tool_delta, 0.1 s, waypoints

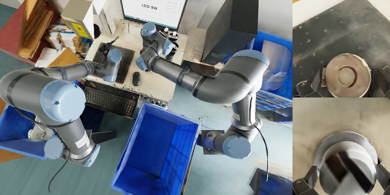R 17 826 485, 2 100 -9, 76 -7 -64, 87. L -287 831 526, -37 82 44, 77 0 64, 87. Camera 868, 0 97 24, 100 0 0

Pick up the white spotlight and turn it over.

R500501505500500500501 L500500500501499500501
